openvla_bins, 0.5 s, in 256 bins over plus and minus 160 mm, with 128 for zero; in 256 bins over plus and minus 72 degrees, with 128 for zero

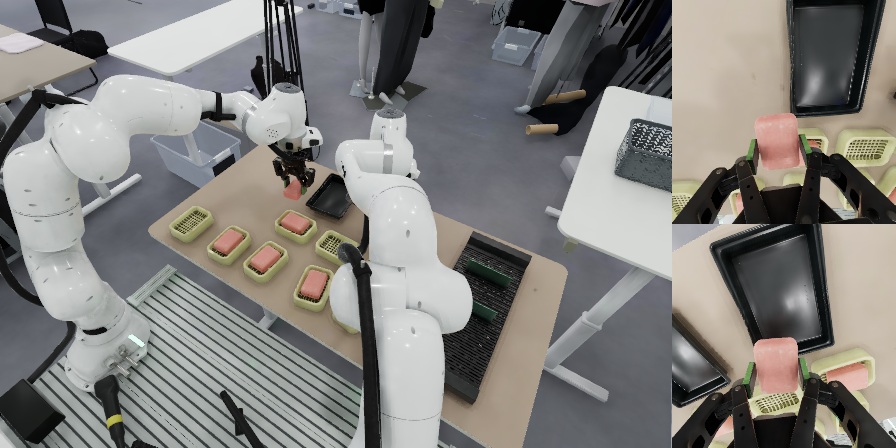R 132 -33 1133, 0 68 74, 61 58 -54, 55. L -132 -117 1193, -1 68 73, 89 34 -30, 55. Camera 900, 0 -68 -74

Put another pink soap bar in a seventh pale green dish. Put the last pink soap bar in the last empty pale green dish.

85 138 101 128 164 167 96 24 144 111 128 130 130 98
